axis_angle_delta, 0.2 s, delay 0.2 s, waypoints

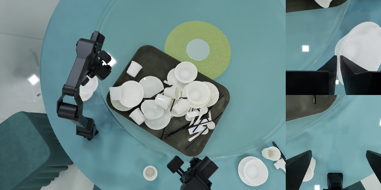R 189 -230 139, 8 0 -100, 0 -100 0, 82. L 213 390 133, -17 3 -99, -98 -10 17, 3. Camera 131 -35 1147, 17 18 -97, 71 -70 -1

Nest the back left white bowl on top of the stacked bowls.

right position: -0.1 0.0 0.0; rotation: -0.57 0.47 -0.67 0.4; gripper: 8.2
left position: -3.8 0.7 -3.6; rotation: -0.19 0.69 -0.69 18.5; gripper: 0.0
